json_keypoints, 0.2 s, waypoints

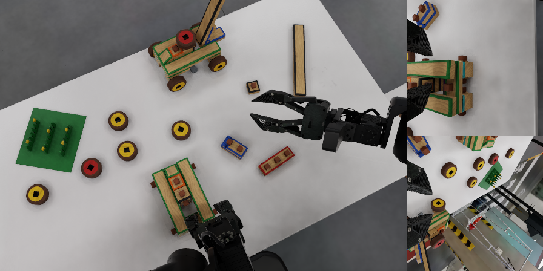R 483 -265 150, 67 69 -28, 67 -40 62, 31. L 324 -61 96, 49 -1 -87, 1 100 0, 44. Camera 221 -8 1004, 28 -13 -95, -43 -90 0
{"right": {"points": [402.6, -347.3, 183.8, 465.8, -254.5, 134.4, 499.8, -274.6, 166.1]}, "left": {"points": [265.3, -60.3, 200.4, 324.6, -29.0, 95.9, 324.2, -93.2, 96.1]}}

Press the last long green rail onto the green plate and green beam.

{"right": {"points": [402.6, -345.2, 186.1, 466.4, -252.9, 137.5, 498.4, -271.6, 167.1]}, "left": {"points": [265.5, -60.3, 200.6, 324.8, -28.3, 96.0, 324.4, -93.9, 96.3]}}
